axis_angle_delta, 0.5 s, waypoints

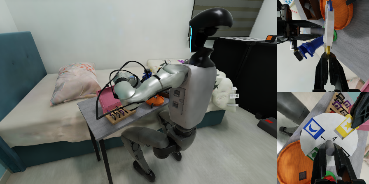R 225 37 206, -3 79 -62, 73 44 52, 15. L 234 101 232, 29 -76 -59, 14 64 -75, 4. Camera -272 501 563, 70 -51 -49, -59 -81 0

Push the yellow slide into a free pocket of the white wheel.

right position: 0.0 0.1 0.0; rotation: 0.72 -0.66 0.21 0.4; gripper: 0.0
left position: -0.1 -0.6 -0.3; rotation: -0.13 -0.16 -0.98 0.5; gripper: 0.0
